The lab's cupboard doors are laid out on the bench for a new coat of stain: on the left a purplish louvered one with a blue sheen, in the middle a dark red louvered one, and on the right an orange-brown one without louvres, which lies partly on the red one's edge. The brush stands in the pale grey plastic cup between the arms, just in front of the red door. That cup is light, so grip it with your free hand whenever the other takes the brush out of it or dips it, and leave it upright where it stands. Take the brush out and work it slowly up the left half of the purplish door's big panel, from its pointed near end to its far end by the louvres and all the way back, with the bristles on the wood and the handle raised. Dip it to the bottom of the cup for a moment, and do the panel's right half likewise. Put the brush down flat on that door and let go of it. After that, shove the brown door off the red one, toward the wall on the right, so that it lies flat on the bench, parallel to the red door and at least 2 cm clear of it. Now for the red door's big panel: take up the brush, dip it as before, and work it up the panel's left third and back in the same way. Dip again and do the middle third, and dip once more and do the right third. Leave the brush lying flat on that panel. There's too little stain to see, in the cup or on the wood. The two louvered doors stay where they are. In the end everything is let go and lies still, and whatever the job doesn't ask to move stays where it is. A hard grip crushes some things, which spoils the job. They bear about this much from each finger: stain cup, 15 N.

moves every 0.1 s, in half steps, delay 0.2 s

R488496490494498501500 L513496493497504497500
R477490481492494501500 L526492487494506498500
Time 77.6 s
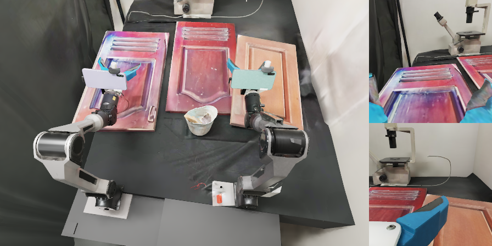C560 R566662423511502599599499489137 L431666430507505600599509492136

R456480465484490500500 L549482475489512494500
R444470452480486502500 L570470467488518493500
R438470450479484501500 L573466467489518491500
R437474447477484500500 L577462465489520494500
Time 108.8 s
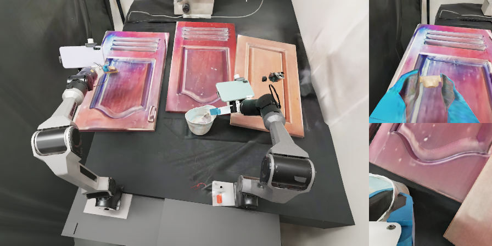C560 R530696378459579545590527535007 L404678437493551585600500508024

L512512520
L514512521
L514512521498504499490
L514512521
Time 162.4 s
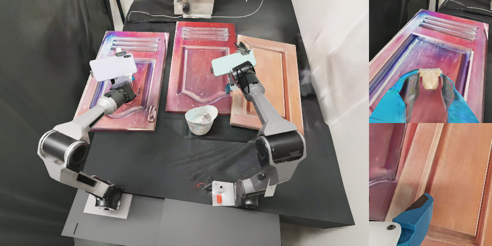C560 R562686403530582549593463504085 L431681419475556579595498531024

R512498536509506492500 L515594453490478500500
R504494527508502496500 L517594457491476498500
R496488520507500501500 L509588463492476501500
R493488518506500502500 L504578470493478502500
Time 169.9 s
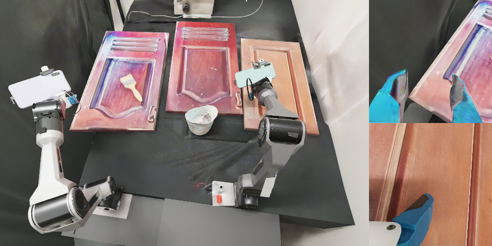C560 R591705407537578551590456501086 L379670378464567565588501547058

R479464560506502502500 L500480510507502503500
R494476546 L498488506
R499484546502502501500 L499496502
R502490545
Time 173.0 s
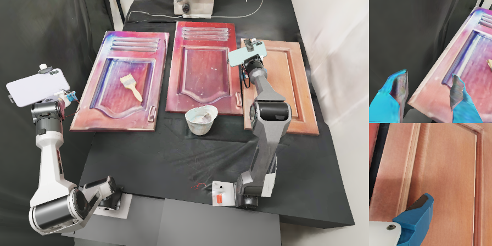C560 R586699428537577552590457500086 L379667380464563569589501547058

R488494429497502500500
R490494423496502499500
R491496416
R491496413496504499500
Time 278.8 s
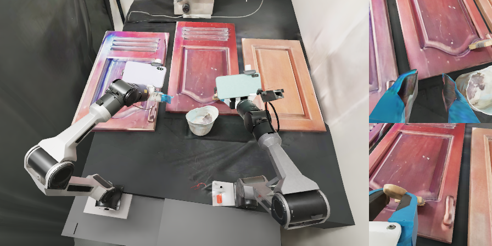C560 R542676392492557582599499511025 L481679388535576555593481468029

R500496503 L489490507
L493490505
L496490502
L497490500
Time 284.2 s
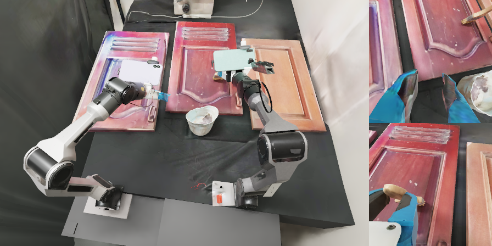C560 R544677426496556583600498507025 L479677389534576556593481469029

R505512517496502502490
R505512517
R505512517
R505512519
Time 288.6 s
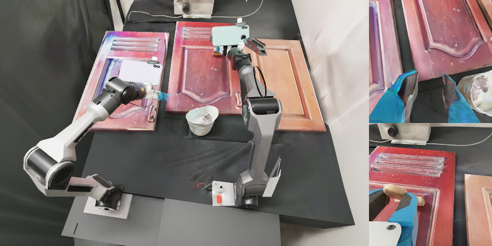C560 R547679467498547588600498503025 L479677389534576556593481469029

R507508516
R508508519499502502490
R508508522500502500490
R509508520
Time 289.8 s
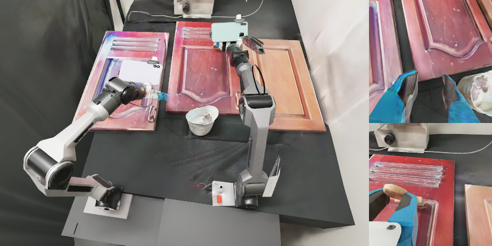C560 R547680477499543590600498503025 L479677389534576556593481469029

R505506507
R500508490496500502490
R495506481493500502490
R492508475492498501490
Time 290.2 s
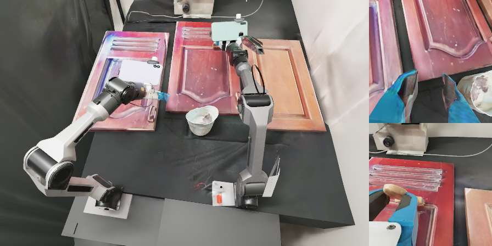C560 R547680479499542591600498502025 L479677389534576556593481469029

R490508471492498501490
R487508469492498501490
R489508473492498501490
R489508473492498501490
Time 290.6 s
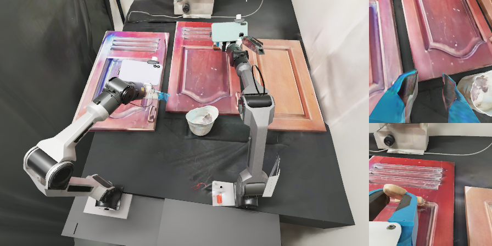C560 R547680477498543590600498503025 L479677389534576556593481469029

R490510471492498501490
R489510466492500501490
R490510464492500501490
R492510465490500502490
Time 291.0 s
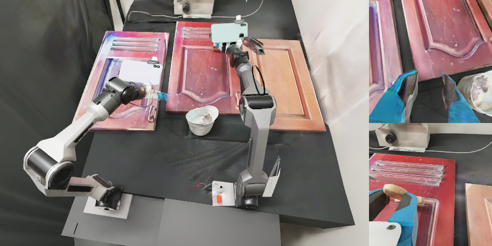C560 R546679474498544590600498503025 L479677389534576556593481469029

R494510467492498501490
R494510469492498501490
R494510469492498501490
R495510468492500501490
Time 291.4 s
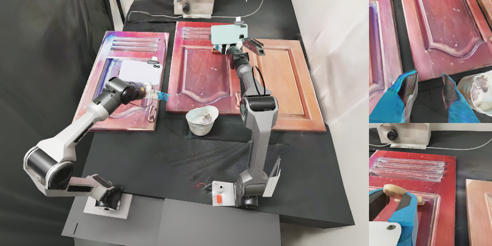C560 R546679470498546589600498504025 L479677389534576556593481469029

R495510465492500501490
R495510465490500502490
R495510465490500500490
R493510464490498500490
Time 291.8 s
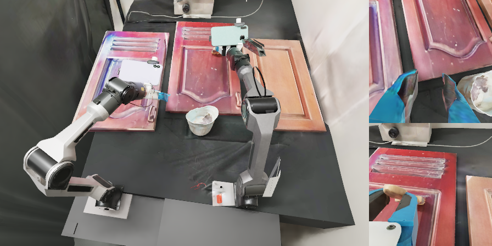C560 R546679466498547588600498504025 L479677389534576556593481469029

R494510467492500501490
R495510468490498500490
R494510467490500502490
R495512465490498500490
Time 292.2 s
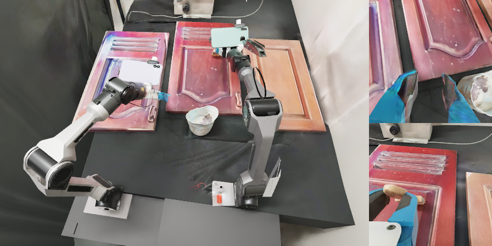C560 R545679463498548587600498504025 L479677389534576556593481469029

R495512462492498501490
R495512462492500501490
R495512462492500501490
R494510467492500501490
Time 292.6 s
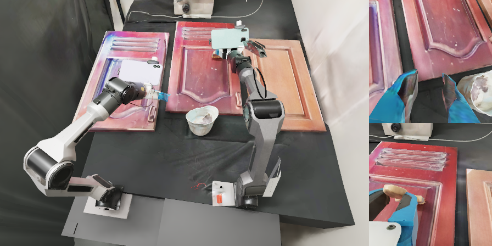C560 R545679458497550587600498504025 L479677389534576556593481469029

R495510468492498501490
R495512465492498501490
R496512463492498501490
R496512463492500501490
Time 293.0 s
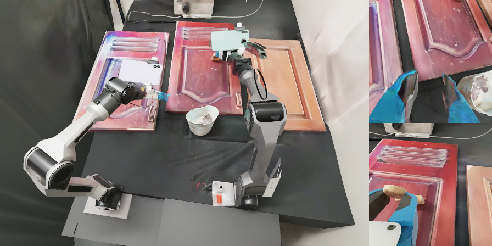C560 R544679455497551586600498505025 L479677389534576556593481469029

R496512463492500501490
R495512462492500501490
R495512465492500501490
R495512465492500501490
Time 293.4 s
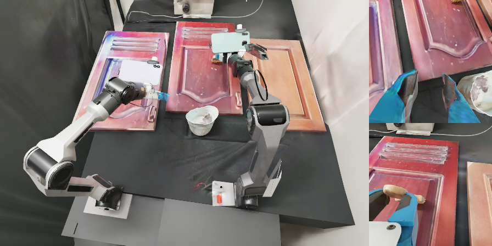C560 R544679451497552585600498505025 L479677389534576556593481469029

R496512463492500501490
R496512463492498501490
R495512462492498501490
R495512462493498499490
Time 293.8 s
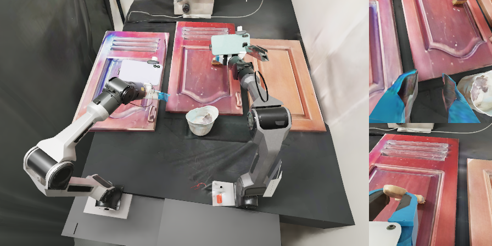C560 R544679447496553585600498506025 L479677389534576556593481469029

R497512462492500501490
R496512463492500501490
R495512465492500501490
R495512462492500501490
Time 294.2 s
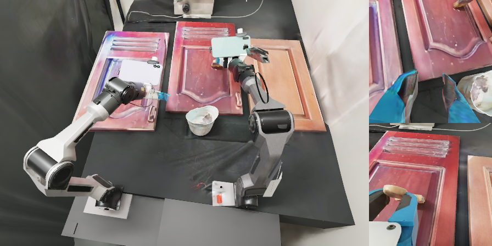C560 R544678444496554584600498506025 L479677389534576556593481469029

R495514462492498501490
R496514461492498501490
R497514462493498499490
R497514462492500501490
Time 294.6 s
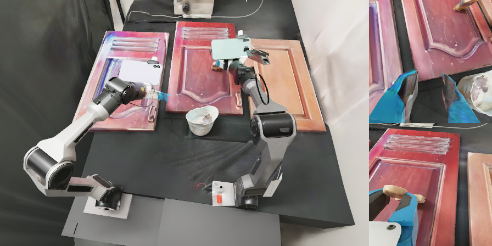C560 R544678440496554584600498506025 L479677389534576556593481469029

R496514463492500501490
R496514463492500501490
R495512462492498501490
R496514461492498501490
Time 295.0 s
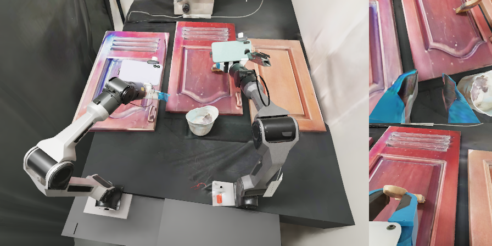C560 R543678436496555583600498506025 L479677389534576556593481469029

R496514461493498499490
R496514461492500501490
R496514461492500501490
R495514462492500501490
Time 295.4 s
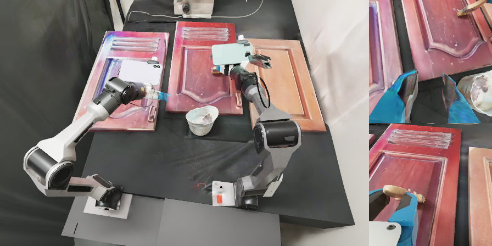C560 R543678432495556583600498507025 L479677389534576556593481469029

R496514461493498499490
R496514461493498499490
R496514461493498499490
R496514461492500501490
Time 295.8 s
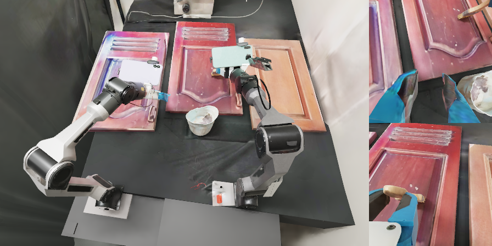C560 R543678428495556583600498507025 L479677389534576556593481469029

R495514462493500502490
R496514461493500502490
R496514461493498499490
R497514469493498499490
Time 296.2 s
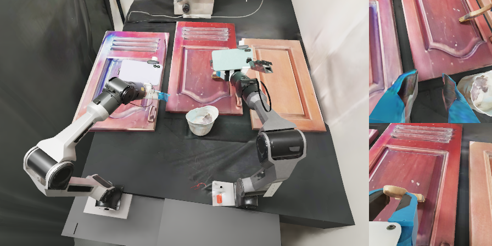C560 R543678424495557582600498508025 L479677389534576556593481469029

R497514469494498501490
R496514466494498501490
R496516463493500502490
R496516463493500502490
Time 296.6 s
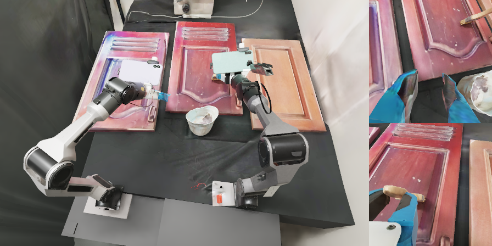C560 R543678421494557582600498509025 L479677389534576556593481469029

R497516462492500501490
R496516461493498499490
R497516462493498499490
R496516466493498499490
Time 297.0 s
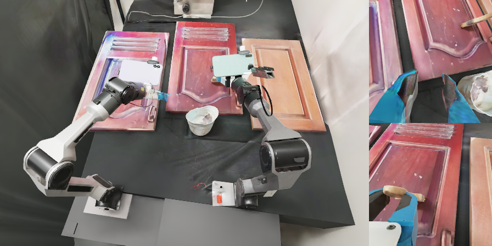C560 R542678417494557582600498509025 L479677389534576556593481469029

R496516466493498499490
R496516463494498501490
R496516461494498501490
R496516461493498502490
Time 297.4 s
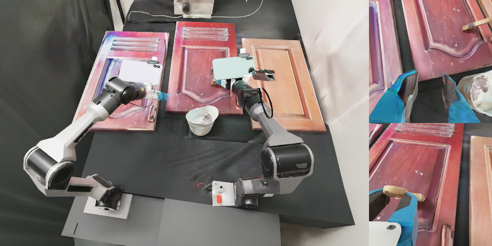C560 R542678414494557582600498509025 L479677389534576556593481469029

R496516463493500502490
R496516463492500501490
R496516461493500502490
R496516463493498499490
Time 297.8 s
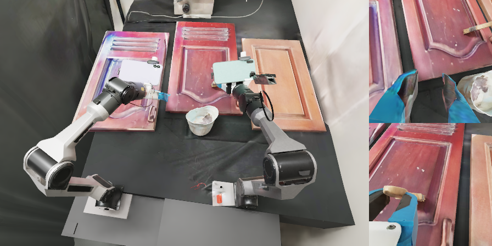C560 R542679410493557582600498510025 L479677389534576556593481469029

R498516465493498499490
R498516465494498501490
R497518462494498501490
R496518461494498501490
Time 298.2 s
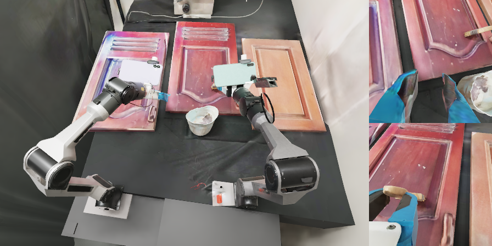C560 R542679406493557582599498510025 L479677389534576556593481469029

R496518461494498501490
R495518462494498501490
R496518463494498501490
R496518463494498501490
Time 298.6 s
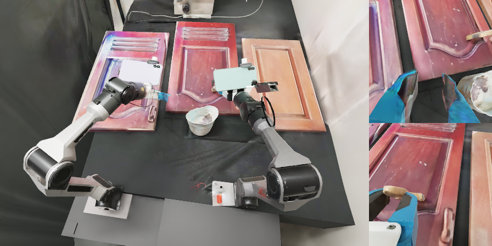C560 R542679402492556582599498511025 L479677389534576556593481469029

R496518463494498501490
R496518463494498501490
R497518462493498502490
R496518461493498502490
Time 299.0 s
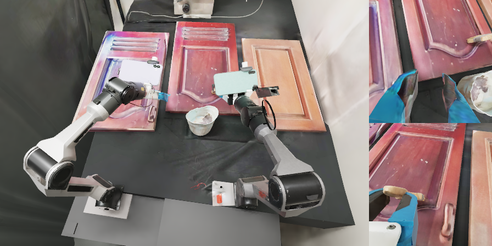C560 R542679398492556583599498512025 L479677389534576556593481469029

R496520461494498501490
R496520461
R497520462
R497520462
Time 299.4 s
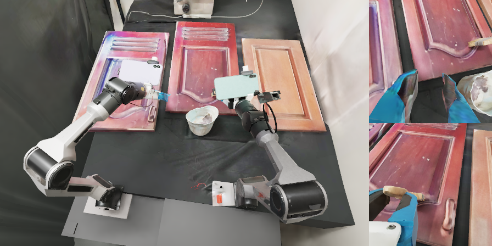C560 R542679394491555583599498512025 L479677389534576556593481469029

R498518468494500501490
R499510476494500501490
R498502483494500501490
R499494486493498499490
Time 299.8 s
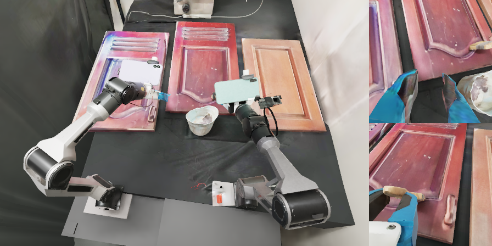C560 R542679391491555583599498512025 L479677389534576556593481469029

R499488489494498501490
R499484489
R499486492
R501486496
